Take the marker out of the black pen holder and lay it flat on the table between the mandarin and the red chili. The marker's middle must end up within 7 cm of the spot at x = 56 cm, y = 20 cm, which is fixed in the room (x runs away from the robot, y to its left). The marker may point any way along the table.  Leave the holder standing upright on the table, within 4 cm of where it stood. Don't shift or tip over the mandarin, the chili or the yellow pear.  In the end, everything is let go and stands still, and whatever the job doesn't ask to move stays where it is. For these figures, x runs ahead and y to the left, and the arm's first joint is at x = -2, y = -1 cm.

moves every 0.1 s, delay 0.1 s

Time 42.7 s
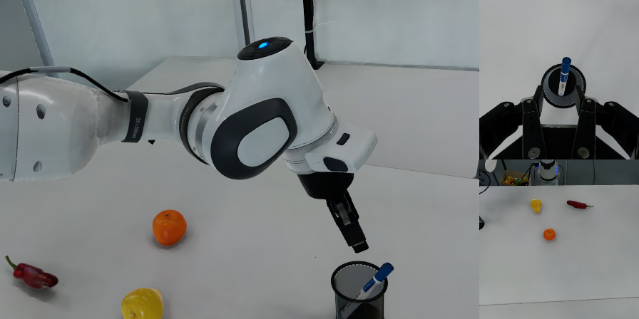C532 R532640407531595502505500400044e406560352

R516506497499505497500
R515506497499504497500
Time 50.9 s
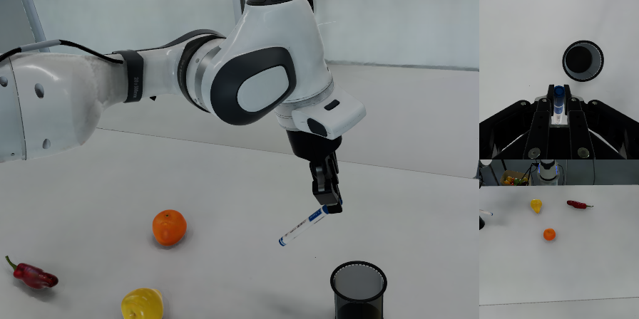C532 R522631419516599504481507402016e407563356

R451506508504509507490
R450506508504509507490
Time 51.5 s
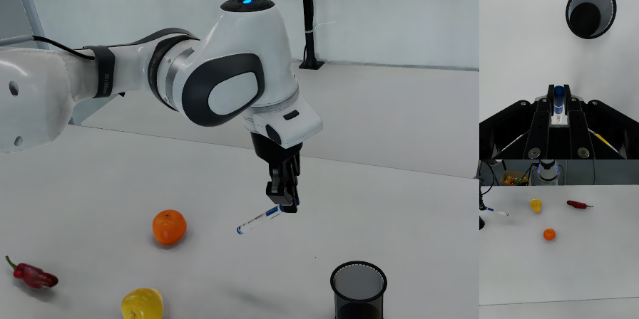C532 R505634426506599508469510405016e401558354

R449508508504510507490
R445509510504511508490
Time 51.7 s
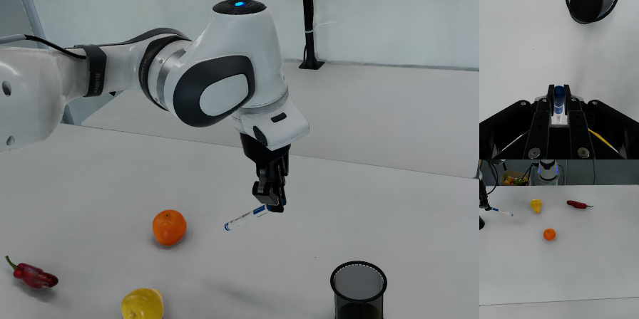C532 R499635428503599510466510407016e399557353

R452508507504509507490
R452508507504509506490
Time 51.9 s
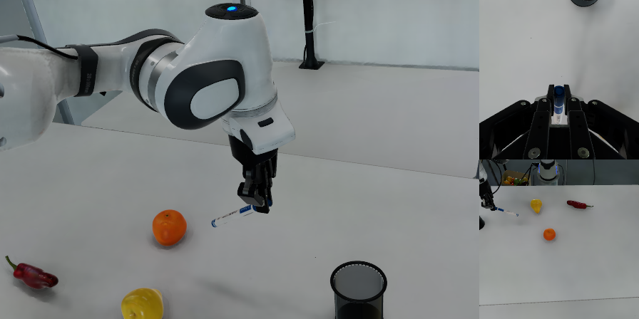C532 R493636431499599511462510408016e397556352

R451509508504510507490
R447511510504511507490
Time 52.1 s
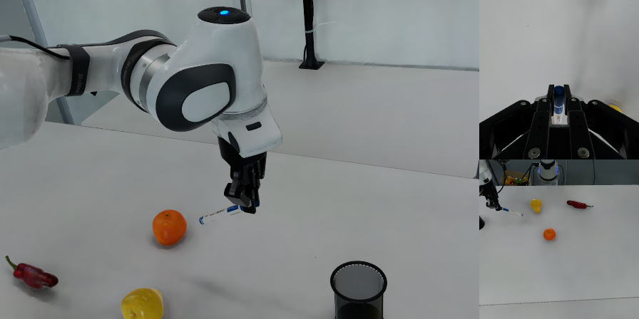C532 R487637432496599513459510409016e395555351

R456509507504510505490
R455510508504510505490
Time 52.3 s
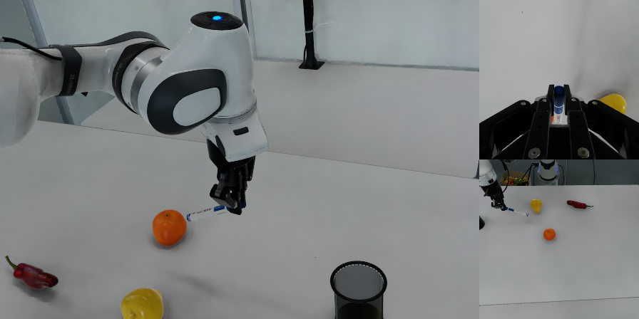C532 R481638435492599514455509411016e394554350

R454511509504510505490
R450512511505511506490
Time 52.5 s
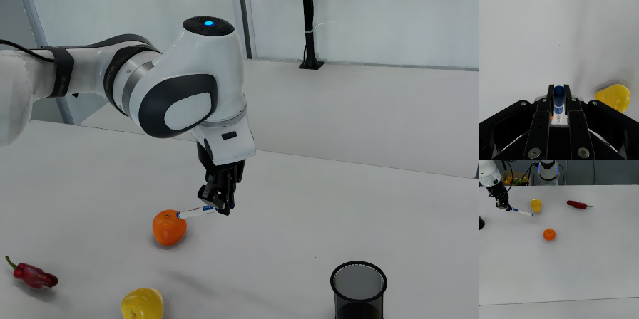C532 R476640437489598516452509413016e392553349

R458510508504510505490
R457511507504510505490
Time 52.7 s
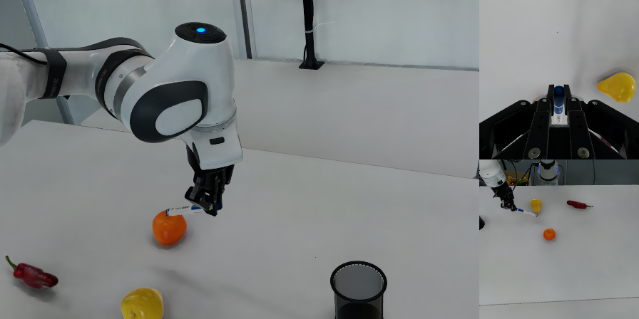C532 R470641439486597519448509415016e391553348

R455512508504511505490
R451514510504512506490
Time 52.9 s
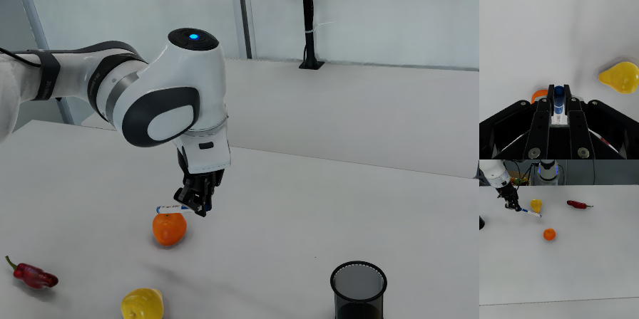C532 R465642441484596521445509417016e389552348

R458512507504510505490
R457512507504510505490
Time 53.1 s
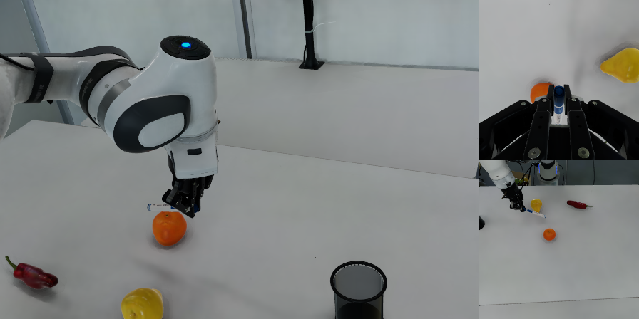C532 R459644444481595523442508419016e388551347

R456513507504511505490
R452515508504512506490
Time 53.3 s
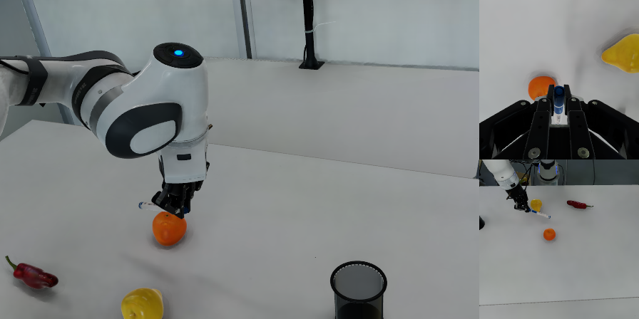C532 R454646446479594526439508421016e387551346

R459513505503510505490
R458514505503511505490
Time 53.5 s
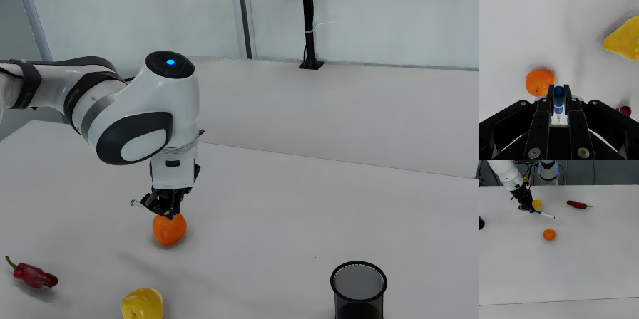C532 R448648449476593528436507424016e386550346

R457515505503511506490
R453517507504512506490
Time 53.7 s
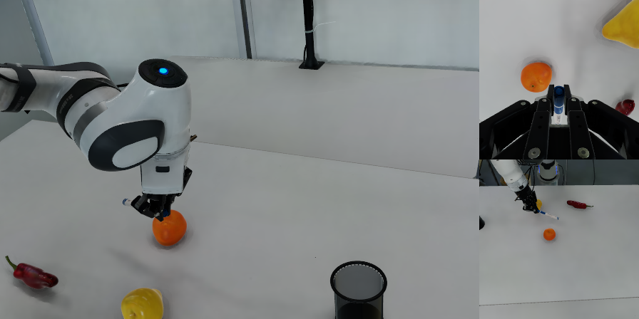C532 R443650451474592530433506426016e385550345

R460515504503510505490
R460516503502511505490
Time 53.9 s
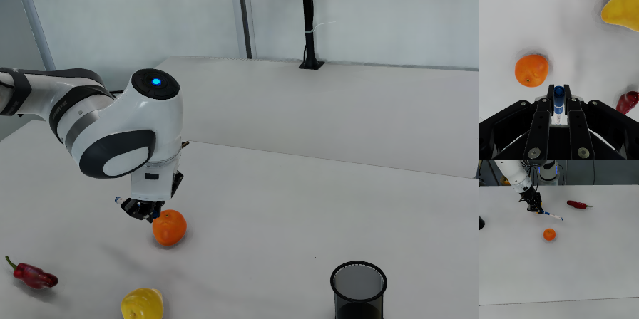C532 R437652453472590533430504429016e384550345

R459517504503511505490
R456520506503512506490
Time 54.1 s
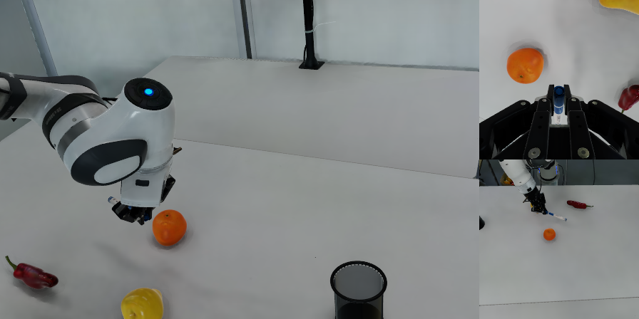C532 R432654455470588536427503431016e383550345

R463517502502510505490
R463520501501509503490
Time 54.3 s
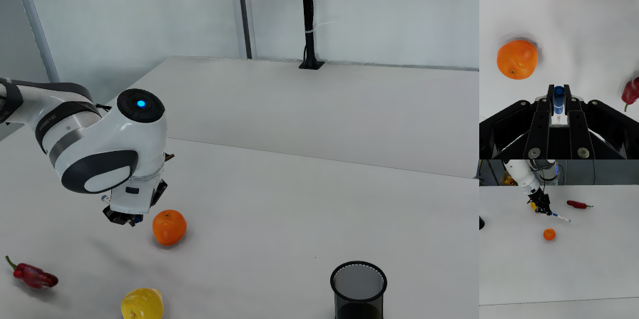C532 R426657458468587538425502434016e382550345

R464523502501509502490
R460527503501508502490
